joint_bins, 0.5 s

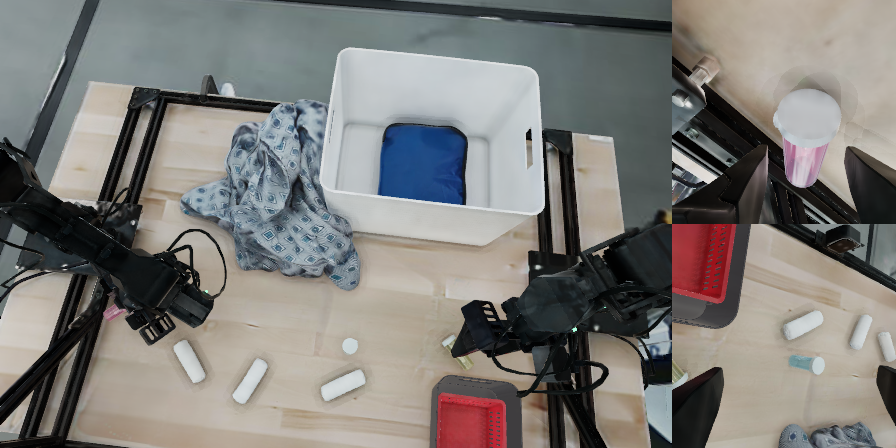R joints 31 56 50 -45 -6 -75, -145 -225 217, -39 51 -77, -14 79 60, 77. L joints -23 97 38 -59 22 -67, -112 374 28, -14 56 -82, -69 -64 -32, 38. Camera -230 -25 873, 36 3 -93, 11 -99 2

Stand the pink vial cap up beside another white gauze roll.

128 128 128 128 128 128 249 126 132 128 132 128 126 103
